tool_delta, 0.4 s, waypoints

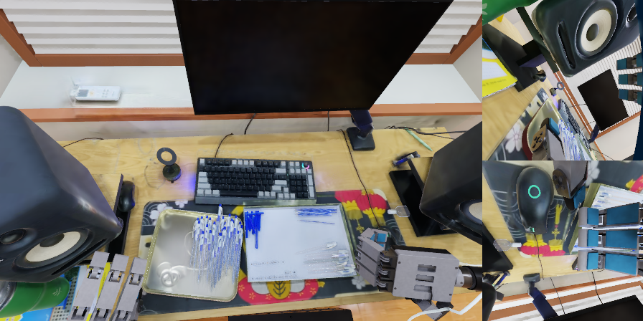R 383 660 80, 10 79 60, 84 26 -48, 1, tips -99 -74 129, -81 -82 112, -55 -97 106, -31 -112 102. L -232 611 11, -5 37 93, -2 -93 37, 144, tips -104 36 147, -157 205 127, -127 222 126, -95 235 127. Camera 722, 4 87 49, 100 -5 0

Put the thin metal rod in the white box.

R510455521484492526500t499500500i500501499m500500500r500500500 L500500500500500500501t500500500m500500500
